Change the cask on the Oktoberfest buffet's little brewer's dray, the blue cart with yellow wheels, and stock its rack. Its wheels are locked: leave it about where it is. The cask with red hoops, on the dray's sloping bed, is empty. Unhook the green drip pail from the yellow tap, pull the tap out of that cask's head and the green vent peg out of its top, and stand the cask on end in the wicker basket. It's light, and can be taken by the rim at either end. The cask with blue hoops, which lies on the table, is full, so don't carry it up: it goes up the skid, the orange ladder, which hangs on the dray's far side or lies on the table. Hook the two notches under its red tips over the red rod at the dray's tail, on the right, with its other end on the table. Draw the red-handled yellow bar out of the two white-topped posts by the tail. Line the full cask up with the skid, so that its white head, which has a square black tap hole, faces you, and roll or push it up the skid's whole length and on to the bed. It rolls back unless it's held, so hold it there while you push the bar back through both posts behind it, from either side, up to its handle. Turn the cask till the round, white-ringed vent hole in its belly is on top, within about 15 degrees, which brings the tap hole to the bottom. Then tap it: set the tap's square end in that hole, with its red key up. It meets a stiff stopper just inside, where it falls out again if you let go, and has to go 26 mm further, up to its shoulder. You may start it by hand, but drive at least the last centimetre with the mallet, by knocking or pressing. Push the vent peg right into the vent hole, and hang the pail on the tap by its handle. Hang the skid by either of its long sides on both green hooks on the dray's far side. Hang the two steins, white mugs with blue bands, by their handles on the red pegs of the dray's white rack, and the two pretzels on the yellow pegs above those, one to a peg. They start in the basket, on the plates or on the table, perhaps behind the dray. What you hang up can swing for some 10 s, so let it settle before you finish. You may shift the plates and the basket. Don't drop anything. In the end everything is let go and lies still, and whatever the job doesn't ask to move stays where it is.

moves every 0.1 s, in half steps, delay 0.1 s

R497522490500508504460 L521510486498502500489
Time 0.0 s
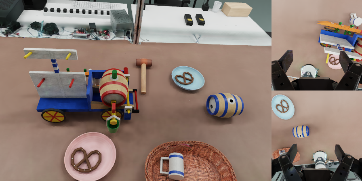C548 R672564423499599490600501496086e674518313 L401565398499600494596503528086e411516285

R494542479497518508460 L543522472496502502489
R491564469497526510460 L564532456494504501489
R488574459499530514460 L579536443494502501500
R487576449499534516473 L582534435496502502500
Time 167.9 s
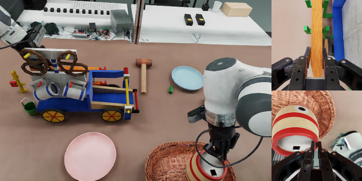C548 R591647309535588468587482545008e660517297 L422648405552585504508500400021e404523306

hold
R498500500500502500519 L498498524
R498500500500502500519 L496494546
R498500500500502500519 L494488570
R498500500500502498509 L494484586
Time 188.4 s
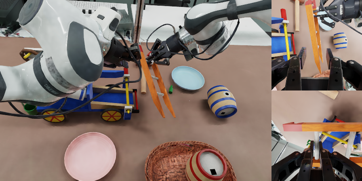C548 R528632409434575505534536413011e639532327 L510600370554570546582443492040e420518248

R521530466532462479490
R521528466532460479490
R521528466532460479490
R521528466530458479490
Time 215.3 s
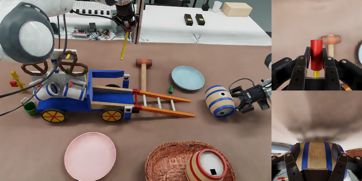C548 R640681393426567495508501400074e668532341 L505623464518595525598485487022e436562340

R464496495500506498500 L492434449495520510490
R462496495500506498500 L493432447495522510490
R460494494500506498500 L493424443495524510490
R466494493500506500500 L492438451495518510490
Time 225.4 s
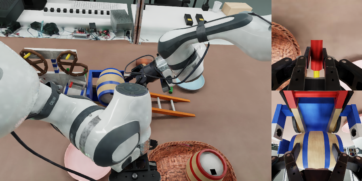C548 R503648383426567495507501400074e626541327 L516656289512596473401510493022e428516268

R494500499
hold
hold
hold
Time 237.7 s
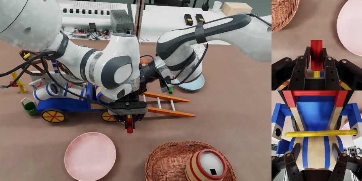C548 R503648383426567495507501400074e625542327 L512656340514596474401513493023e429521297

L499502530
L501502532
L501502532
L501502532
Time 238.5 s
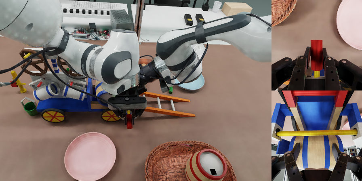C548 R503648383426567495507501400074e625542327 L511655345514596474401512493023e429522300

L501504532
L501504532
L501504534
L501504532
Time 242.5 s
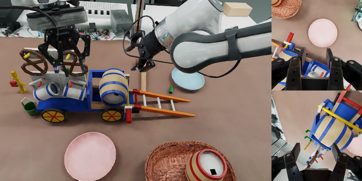C548 R506615391446580526536550421074e632530310 L464594349526590465413507452040e419516259

R468476497525490490500 L434474502490474499500
R470478497527488488500 L429478506490474499500
R470478497529488485500 L419478511490470499500
R470480495523490488500 L433482506490476499500
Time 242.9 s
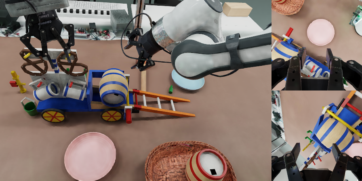C548 R506612390450580533543556429074e631529308 L453590352532588466419507442040e418516260

R468480493523488486500 L431486510488476499500
R466480493527488484500 L430492516488474499500
R466480493530486483500 L422494523486472497500
R464482493525490488500 L436498518486476497500
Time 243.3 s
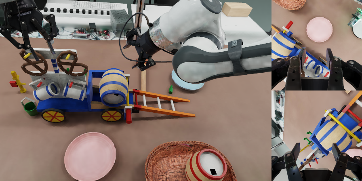C548 R506610389455580538551559437074e631529305 L442587356537587468426507433040e417515261

R463484491525488486500 L434500520486476495500
R463486493527488484500 L432504524484474495500
R463486493532486483500 L423504527485472493500
R461486492527488486500 L438504519487478493500
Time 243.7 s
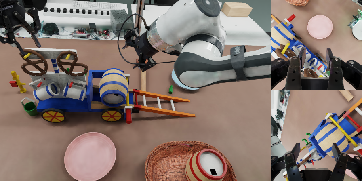C548 R506609387459580544559560445074e630529303 L431587361543585469435506425040e415515266

R459486490527488486500 L436508520487476491500
R461486488529488485500 L436512522485476489500
R461484488532486483500 L429516526485472487500
R459486488527488486500 L446512521487476487500
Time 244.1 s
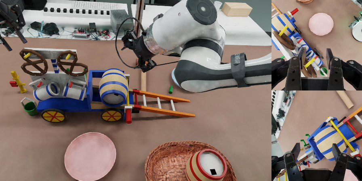C548 R506609386463579550566560454074e629529300 L419588365549582471444505418040e412515272

R459486486527488486500 L446518523487476485500
R459486486529488485500 L450520526488474481500
R459484482532488481500 L443522529488472477500
R457484484527488484500 L456518524490476479500
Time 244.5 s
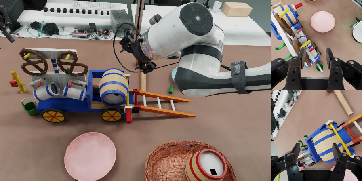C548 R506609384468577555573557463074e628530297 L408592369557578473454503411040e408515279

R456484480529488485500 L454524526490476477500
R457484482531488485500 L453530528492476475500
R460486480534486481500 L447536531492476473500
R458486480527488486500 L460530525494480477500
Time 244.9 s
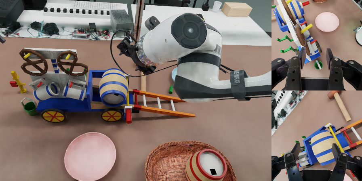C548 R506609382473574562580553472074e627531294 L399597373565573478465502406040e403517287

R458486478529488485500 L459536527494482475500
R458484476532488483500 L459540530494482475500
R458486474534488481500 L455548534496480474500
R456484476529488487500 L463538527496484476500
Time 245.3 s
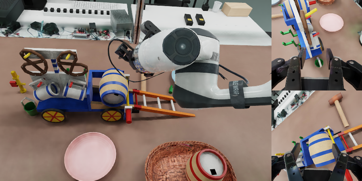C548 R506610380477570568586547480074e625532291 L390603377572567482474502403040e398520295

R454486474529488487500 L463544527496484476500
R456486474532488483500 L465548529498484474500
R458488472534488481500 L461556533498482474500
R456486472529488485500 L469544527498486476500
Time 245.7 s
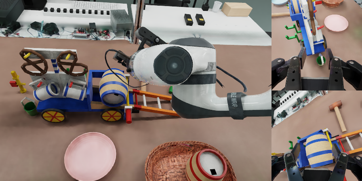C548 R506611378482565573590541486074e623534288 L383612381579560486482502402040e391525303

R454488470529488485500 L469550527498486476500
R456490470532488483500 L469554531500486476500
R457490468534488481500 L467562533500484476500
R454488470529488485500 L474548526500488478500
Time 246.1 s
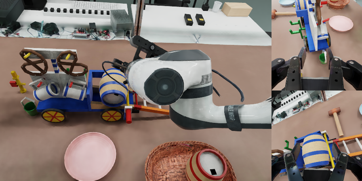C548 R507613375486560579594533492074e621536284 L377621385584553491488501401040e385531311

R455492468529488485500 L473552528500488478500
R455492468532488483500 L473556530500488478500
R457496464534488479500 L471564534502486476500
R455492466530488483500 L477550528502488480500
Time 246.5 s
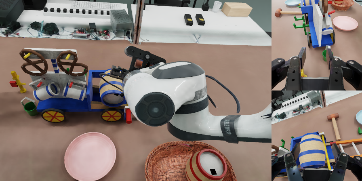C548 R507615372491552585597523497074e618539280 L372633389589546494494500400040e377541318

R453496464532488483500 L475556528502490478500
R453498464532488481500 L475558530502490478500
R455502462534488477500 L473564536502488476500
R455500464530488481500 L479550530502490478500
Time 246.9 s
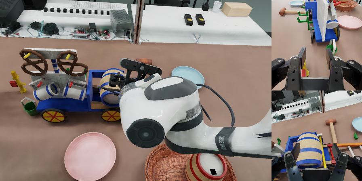C548 R507618370494545589599515499074e616543276 L368642392591541497497500400040e372549323

R453504462530488481500 L477554530502490478500
R453508460532488479500 L475558532504488476500e437590510
R456512456534488475500 L471564538504488476500e433602506
R454508458528488480500 L475548532504488478500
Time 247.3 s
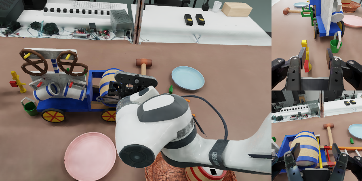C548 R508621367498536593600505500074e613548272 L364653395594534500499500400040e365561326

R454518454530490479500 L479554532502488478500
R454526450532492475500 L487558533500488478500
R456530448534492475500 L495558536498488480500
R455546440539494471500 L511556533497490484500
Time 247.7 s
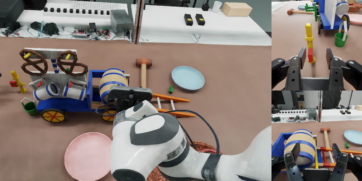C548 R509626363504523597600493498074e608558267 L361665398596527503503501400040e358575327

R456556436541496468500 L522548528497490486500
R453544444535494473500 L522526522499492488500
R450548451532494477500 L515506517499492492500
R453546460528494480500 L505492516499492494500
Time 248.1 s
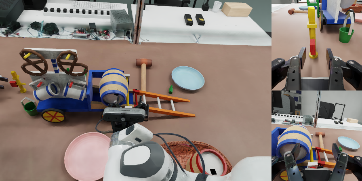C548 R509633359508509599598483494074e604568263 L364672399597524503503501400040e357582329

R457544464524496480500 L501486516498492496500e489492489
R457542466520496484500 L501486514498492496500e489490487
R458540476511494487500 L503488512498492496500
R459536484507492491500 L502492504496492496500
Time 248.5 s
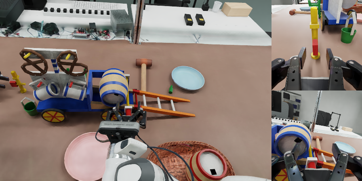C548 R509637357510497599597476490074e602578262 L364671401597523504504502400040e357583328

R463532491503492494500 L502494502496494498500
R465530491501494494500 L502494500496494498500
R463528489500494496500 L504494500496496498500
R463530487500492496500 L504494500496496498500
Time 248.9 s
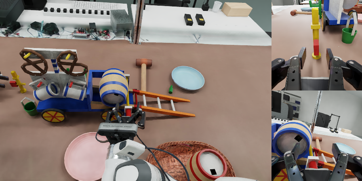C548 R508639359510496599596476489074e600581263 L364671401597523505505502400040e356583328

R465532485501492494500 L504494500496496498500
R466530481501492494500 L504494500496496498500
R464526477500492496500 L504494500496494498500
R464524475500492496500 L502494500496496498500
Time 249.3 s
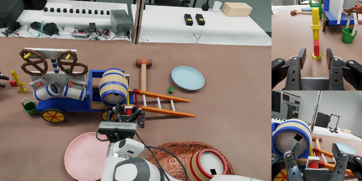C548 R509641361511495599596475488074e600583264 L364671401597523505505502400040e356583328

R464522475500492496500 L502496498
R466520475500492496500 L504496496
R466520475498492496500 L504498496
R466520475498492496500 L504498496
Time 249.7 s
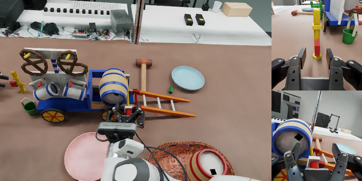C548 R508641360510495599596475489074e600583264 L363670401597522506506501400040e356583327

R466520475498492496500 L504498496
R466520475498492496500 L504498496
R466520475498492496500 L504496496
R470518479500492496500 L504496496
R477516486500494498500 L504496498
R486510495 L502496498
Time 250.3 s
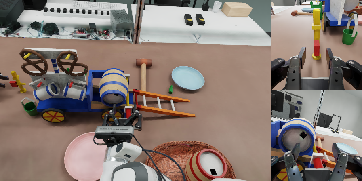C548 R505643357508495600596474491074e599585263 L364671401597522506506501400040e356583327

R492506499 L502496498
R496502502 L502496498
R496500502 L502496498
R496500502 L502496498
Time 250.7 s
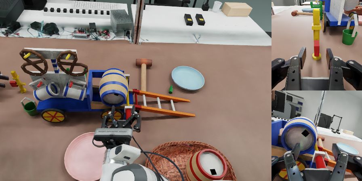C548 R504643357507495600596474492074e599586263 L364671401597522506506500400040e356583327

L502496498
L502496498
L502496500
L502496500
L500496500
hold
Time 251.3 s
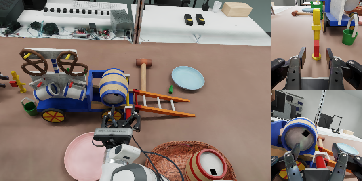C548 R504643357507495600596473492074e599586264 L364670401597522506506500400040e356583327

hold
hold
hold
hold
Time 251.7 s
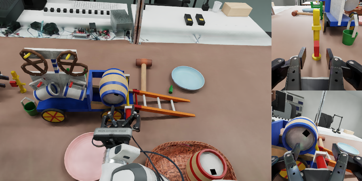C548 R504643357507496600596473492074e599586264 L364670401597522506506500400040e356582327

hold
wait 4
R502500498500500500460 L512506499500500500490
R500500498500500500460 L524514500500500500490
R500500498500500500460 L536516501500500500490
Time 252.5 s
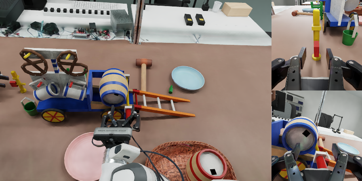C548 R504643357507496600596474492050e599586264 L365671401597522507507499400030e356582327

R500500498500500500469 L542516502
R502502504500500504485 L544512502
R501504508501500510492 L544510504
R501506514501502514500 L532504503
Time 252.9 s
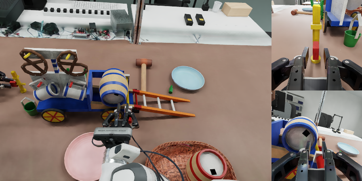C548 R504644358507496600596474492027e599586264 L370673401597522506507497400030e357580328

R500508518500502520500 L520502502506500501500e500486496
R500508526500500518500 L508500503506500501500e497490494
R499506530501500514500 L502500500506500501500
R499504530501500512500 L498498498506500501500
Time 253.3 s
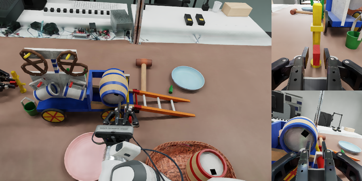C548 R504644360508497600598480491026e599587265 L373673401597522506507498400030e358579328

R500502524501500508500
R498502520499500508500
R498500518501498506500
R498500518501498506500
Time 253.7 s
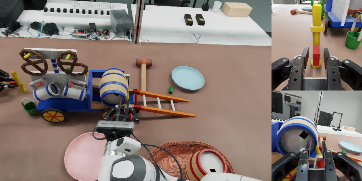C548 R505645364509497600598481491026e598587266 L373673401597522506507498400030e357578328

R500500520
R500500518 Le489502491
R501500514 Le489502491
R499500508
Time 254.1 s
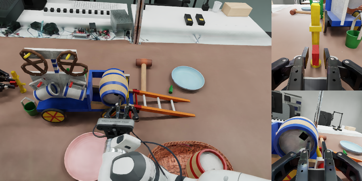C548 R505645366509497600598481491026e598587267 L373673401597523506506500400030e357578327

R499500506
hold
hold
hold
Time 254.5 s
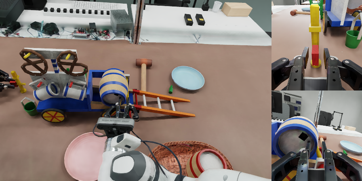C548 R505645366509497600598482491026e598587267 L373673401597522507507501400030e356578326

hold
R500498504
hold
hold
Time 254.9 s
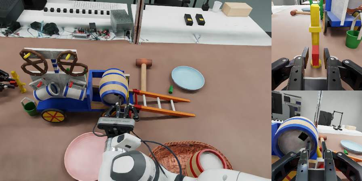C548 R505645367509497600598484491026e598587267 L373673401597522507507501400030e356578326

hold
hold
hold
hold
